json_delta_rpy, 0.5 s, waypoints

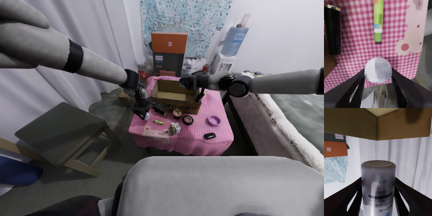R 532 -57 201, 71 66 -26, -68 73 0, 50. L 419 161 40, -2 0 -100, -95 30 2, 47. Base. Camera 65 59 461, 70 1 -72, 0 -100 -1

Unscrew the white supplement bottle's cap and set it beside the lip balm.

{"right": {"position": {"x": -0.3, "y": -0.2, "z": 0.7}, "rotation": {"roll": 0.0, "pitch": -0.1, "yaw": 0.0}, "grip": 0.10}, "left": {"position": {"x": -1.0, "y": 2.0, "z": -16.6}, "rotation": {"roll": 0.5, "pitch": 0.3, "yaw": 0.0}, "grip": 0.03}, "base": {"forward": -0.2, "left": 0.0, "turn_left": 0.0}}
